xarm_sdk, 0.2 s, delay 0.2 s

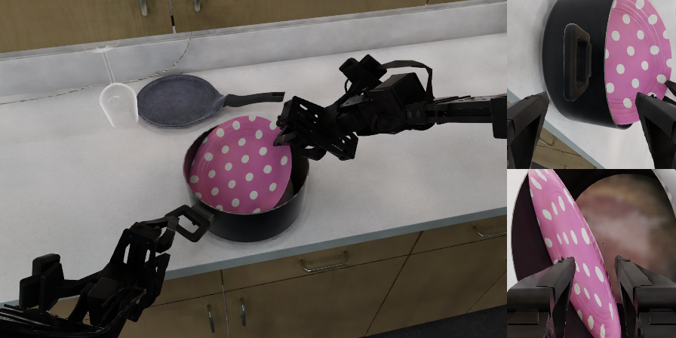R 557 -182 153, 55 42 -72, -22 -76 -61, 30. L 419 50 142, 80 -44 -41, 27 -35 90, 68. Camera 48 7 709, 64 -16 -75, -25 -97 0
right.set_servo_cartesian([556.5, -182.3, 153.0, -139.8, -18.9, -31.6])
right.set_gripper_position(374)
left.set_servo_cartesian([418.9, 49.6, 141.6, 114.9, -9.3, 56.9])
left.set_gripper_position(850)

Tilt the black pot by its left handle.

right.set_gripper_position(372)
left.set_servo_cartesian([417.2, 48.6, 115.1, 109.1, -6.1, 58.1])
